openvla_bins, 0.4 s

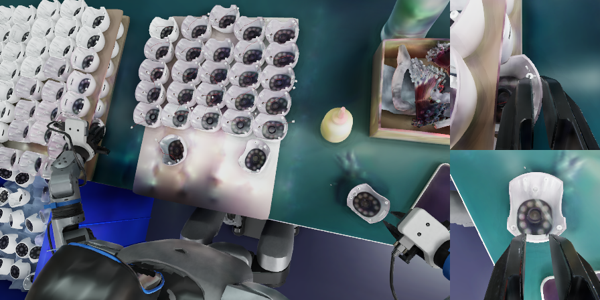R 325 136 564, -31 -30 90, 65 -76 -3, 19. L -350 -61 813, 18 -65 74, 98 17 -9, 8. Camera 709, -27 -17 -95

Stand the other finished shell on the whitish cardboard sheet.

128 128 128 128 128 128 63 151 132 121 128 128 129 0
